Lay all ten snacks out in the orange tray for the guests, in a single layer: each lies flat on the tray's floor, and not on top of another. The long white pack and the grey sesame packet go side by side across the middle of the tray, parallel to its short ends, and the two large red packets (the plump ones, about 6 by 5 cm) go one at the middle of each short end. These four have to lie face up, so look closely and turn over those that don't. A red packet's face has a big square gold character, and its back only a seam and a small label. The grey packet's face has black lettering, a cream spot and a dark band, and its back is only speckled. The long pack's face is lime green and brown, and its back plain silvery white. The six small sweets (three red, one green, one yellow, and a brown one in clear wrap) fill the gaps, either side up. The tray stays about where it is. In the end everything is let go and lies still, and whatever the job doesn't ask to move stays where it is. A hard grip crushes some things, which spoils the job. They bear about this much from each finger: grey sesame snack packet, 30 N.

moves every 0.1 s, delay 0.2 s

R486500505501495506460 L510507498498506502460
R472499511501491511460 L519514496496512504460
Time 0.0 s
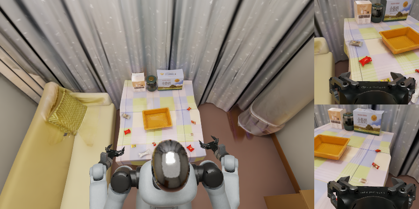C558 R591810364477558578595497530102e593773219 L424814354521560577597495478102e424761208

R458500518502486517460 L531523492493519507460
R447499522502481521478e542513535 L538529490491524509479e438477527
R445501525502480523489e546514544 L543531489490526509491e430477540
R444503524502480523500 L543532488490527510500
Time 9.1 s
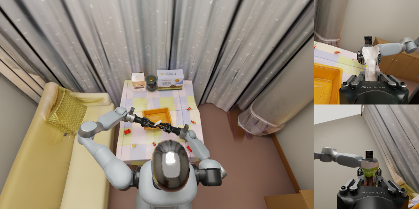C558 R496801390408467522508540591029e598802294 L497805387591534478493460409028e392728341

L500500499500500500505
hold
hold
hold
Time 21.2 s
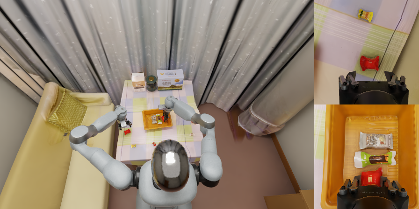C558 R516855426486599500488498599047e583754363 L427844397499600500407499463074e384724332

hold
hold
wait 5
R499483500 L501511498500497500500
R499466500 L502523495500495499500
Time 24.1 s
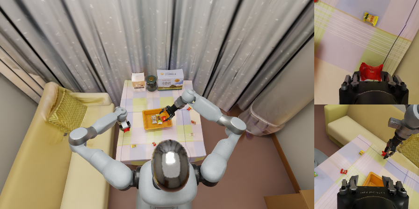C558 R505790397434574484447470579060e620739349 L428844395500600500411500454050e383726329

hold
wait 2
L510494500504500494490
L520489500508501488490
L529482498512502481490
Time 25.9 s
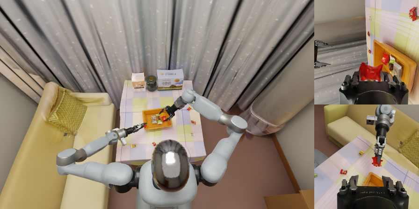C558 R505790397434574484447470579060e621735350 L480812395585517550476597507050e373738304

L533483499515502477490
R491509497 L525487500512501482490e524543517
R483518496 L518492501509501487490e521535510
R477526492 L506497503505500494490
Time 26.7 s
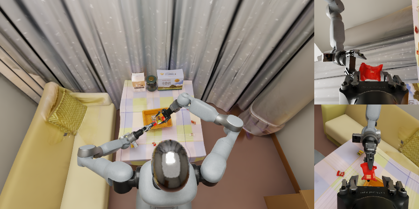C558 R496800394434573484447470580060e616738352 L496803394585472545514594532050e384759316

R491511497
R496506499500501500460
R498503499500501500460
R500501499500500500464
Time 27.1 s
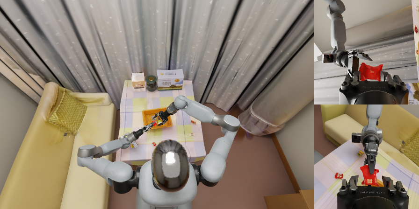C558 R492804393434573484448470580050e614740354 L496803394585472545514594532050e384759316

R500501500500500500481
R500501500500500500482
R500501500500500500482
hold
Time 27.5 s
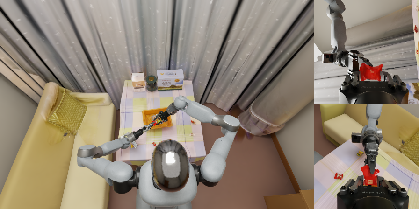C558 R492804393434573484448470580031e614741353 L496803394585472545514594533050e384759316

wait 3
L501499500500500500522
L501499500500500500522
L500499500500500500517
L499500501500500500505
hold
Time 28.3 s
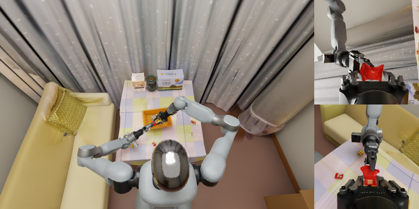C558 R492805393434573484448470580031e614740354 L497803394585472545514593532070e384758316

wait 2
R504496507503496498490 L487506493499499501500
R509494514507492495490 L474512485498499503500
R500506523515487491490 L474524478492497513500
R490520526520482488490 L482529476486496522500
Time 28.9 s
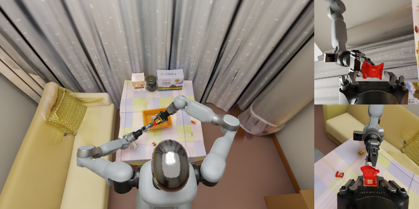C558 R494804396437576484442468575031e610739356 L491805392585474546512594532071e381755313

R482527523520480487490 L496522476484496524473
R482528526520480487490 L507517479484496525473
R482529526520480487490e457500518 L513514479484496524481
R482529526520480487490e458502514 L511513480484496524500
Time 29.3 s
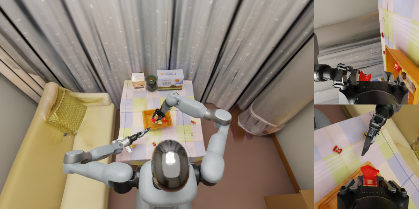C558 R490812405452588493422461549031e600735363 L485818385584512554479597512056e373743303

R481530523520480487490 L511515480484496524500e497493493
R482532523520480487490 L511514482485496525500e502504506
R485539520517483489490 L511515481484496525500
R488547517513487491490 L513514482484496524500
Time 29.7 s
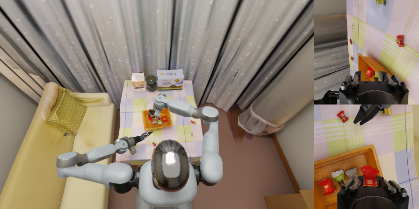C558 R481825418471595513405470507031e581736368 L485829378562561550439577481044e372738302

R495551507507493494490e480531497 L511515483485496525500
R499547500502498498490e488535494 L510517484485496525500
R500539497 L509517486485496524500e549529563
R500531499 L506519489486496524500e556524560
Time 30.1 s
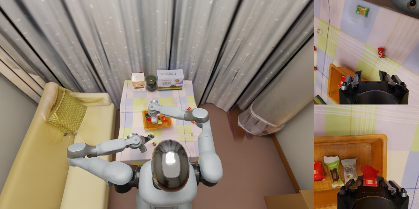C558 R478843423476595522403477492031e571742368 L488837369530589534418542461044e382745320

R499522499 L504516492489496518500
R500517498 L502512496492497514500
R500508499500499499514e498511496 L498507499496498508500
R500504499500500499509e499509497 L500502501e506495508
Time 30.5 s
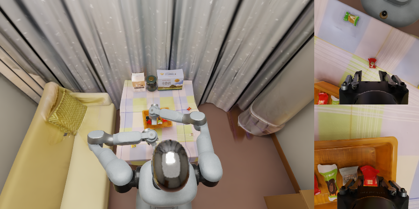C558 R478852423476595521403477493031e570749367 L490842365504598520413513452044e398752339

R499502499500500500507 L497502500e500494503
hold
hold
hold
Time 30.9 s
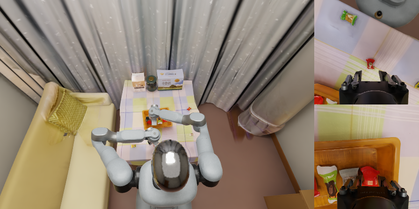C558 R478853423476595521403477492039e570750366 L489843365500598518413509451044e403752343

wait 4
R500485499 L501512500
R500469499 L502523501500499500500
R505448502500499501500 L501527499
R511437502500498500500 L501524500499499500500
R536453503501492498500e540482498 L501518500e505501504
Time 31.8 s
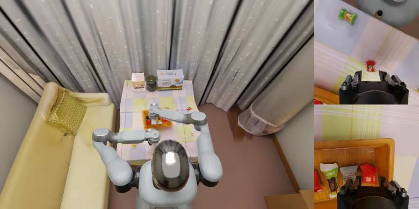C558 R479843421477595520403478491039e574747367 L490850365500598518414509451044e404754343

R555474500502487497500e553488491 L501513500e505498505
R571494498501487496500 L501505502501499500462
R569496496501485496500 L500502501500499500462
R570498496500485496500 L501500499500500500474
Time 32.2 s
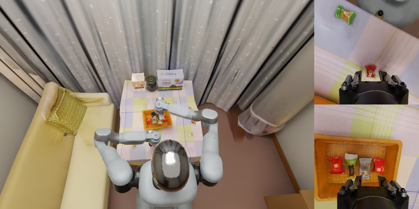C558 R498830422477596518405482475039e590738365 L490856365500599517414509449033e406755344

R571499497500485496500 L501500499500501500490
R571500497501486496500e529428489 L501500499500501500490
R577499499502486494500 L501500499500500500490e502494504
R578505499501486493500 L501486499e500488506
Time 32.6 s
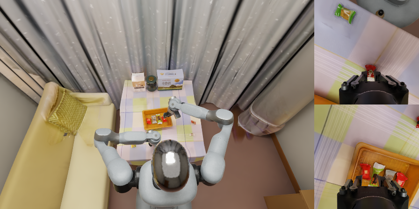C558 R521831420477596514411485456039e606729360 L490856365500599517414509449017e406755344

R575511497500486494500e519472484 L500472500
R572516497501486495500 L501467502
R571518499501487496500 L501470502
R566520497500488496500 L501483500
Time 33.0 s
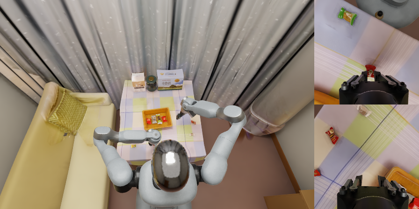C558 R554835419483598511425494434039e615710354 L490848365499599517414508449017e405751346

R564518499501489496500e505488494 L500494501
R550514499501491497500e499487498 Le501488506
R541509500500493497500 Le502486507
R519504501500497499500 L500499502
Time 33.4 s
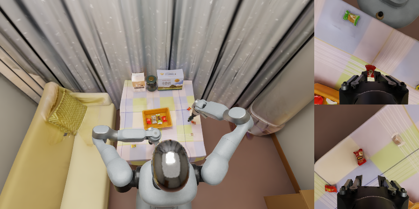C558 R578843418486599509438498422039e619708350 L490844365500599517414509449017e405748346

R508500503
R500499502
hold
hold
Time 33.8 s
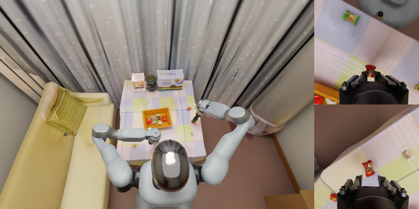C558 R582844418487599508440498420039e619707350 L490843365500599517414509449017e405745347

hold
hold
hold
hold
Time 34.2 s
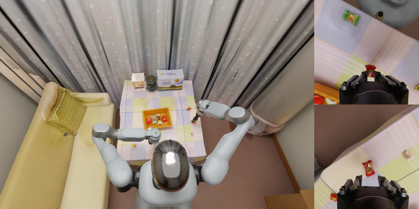C558 R582844418486599508440498420039e619708351 L490843365500599517414509449017e405745348

R501511501500493500500 L503496507500508499490
R501523501500486500500 L506493514499516499490
R503529497499486499500 L507488524500524499490
R504527496499487499500 L510485530500529498490
R503520498500490499500 L510484533499530497490
R503515498499493499500 L509484534500530497490
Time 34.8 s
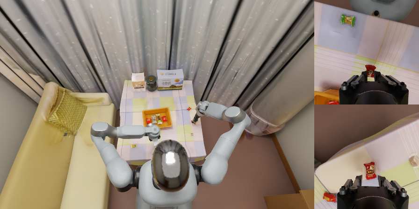C558 R582852419484599506457499410039e616711354 L494839373508599514402511482017e404739349

R501508498499496500467 L508484534500531498490
R501504499500499500467 L509485533500531498490
R501502498500500499477 L510488535500531498490
R501502497499500499486 L509491534500530498490
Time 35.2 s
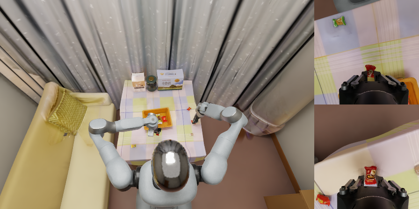C558 R583855419484599505462499407025e614714355 L498833384517598508404515524017e405731351

R500502497499499500486 L510495534499530498490
R500502498499499500486 L504497537500533500490e573408524
R500488498 L500499540500537500490e574437518
R500474498 L499498544500540500490e570465515
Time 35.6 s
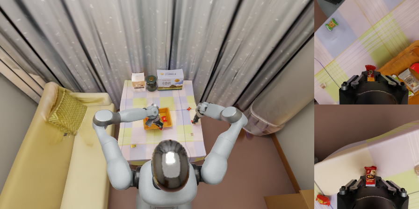C558 R583856418484599505462498407021e614713355 L506831394524597499423520560017e417716358

R499467502 L500509544500540500490e569492515
R500469502 L500521541499539501490e567516515
R501483499 L497536529499526502490e549533512
R501494500 L494546519500512502490e529541508
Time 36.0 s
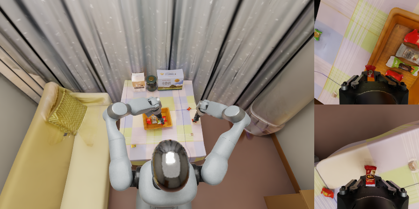C558 R583845418485599504463498407021e615708353 L510834408524596487462522590017e439707364

R501500498 L495541509500502501492
L498532504500499501492
L500522502501499500492
L499517501
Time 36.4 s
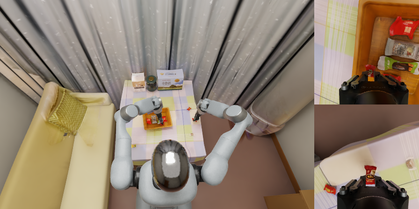C558 R583844418484599504463498407021e616706352 L509850412521596484471522593015e449718367

L498508501500500500514
L498503501500500500511
L500500501500500500508e496504500
hold
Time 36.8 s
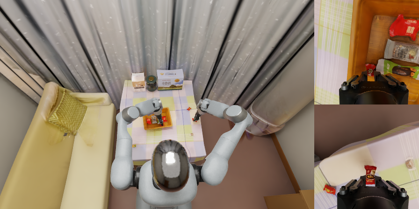C558 R583844418484599504463498407021e616706352 L509854412521596484471522593021e450723367

hold
hold
hold
hold
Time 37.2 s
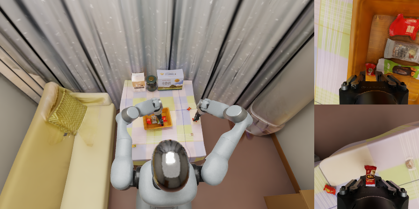C558 R583844418484599504463498407021e616706352 L509854412521596484471522593025e450723367

hold
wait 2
R485495505501498500490 L500482500
R471490510502495500490 L500465500
R448482517503491500490 L503445493501501500521
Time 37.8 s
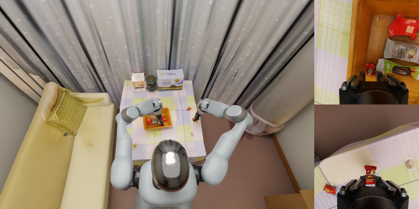C558 R583843418485599504463498407021e615705353 L509853412521597484471522593025e449721367

R438478521504490499490 L505437480502502500521
R431476523504488500490 L510457453503504500515
R431477522504488500490 L513482429504506501500
R433482523504489500490 L515503410503508502500
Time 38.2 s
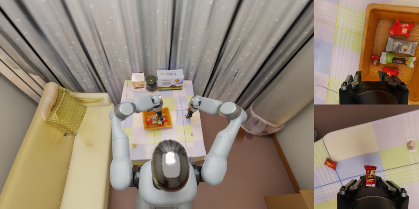C558 R560836425485599506476502403021e604702359 L510830408520597490471516594045e441706364

R431486524504488500490 L516506413504508501500
R431494524504488499490 L513514415504507501500e508489498
R430499523504488499490e455520517 L512519418504507501500e520493502
R438514520503490500490e461532515 L509523422504507503500
